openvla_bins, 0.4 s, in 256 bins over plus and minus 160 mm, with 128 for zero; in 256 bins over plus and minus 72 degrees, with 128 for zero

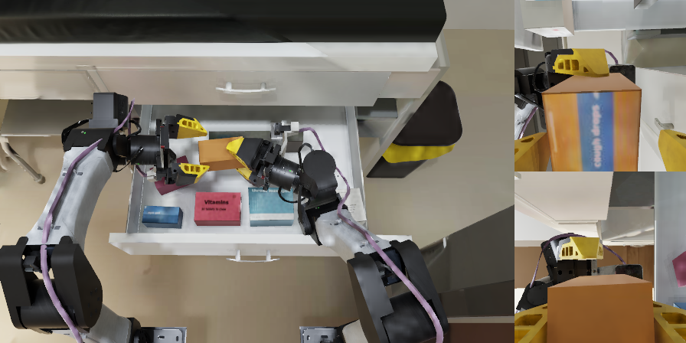R -47 -37 775, -91 -38 14, 0 35 94, 46. L -108 -41 761, 96 0 28, -10 -93 34, 70. Camera 920, 1 -36 -93

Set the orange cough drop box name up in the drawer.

128 128 128 128 128 128 2 128 128 127 128 128 128 191
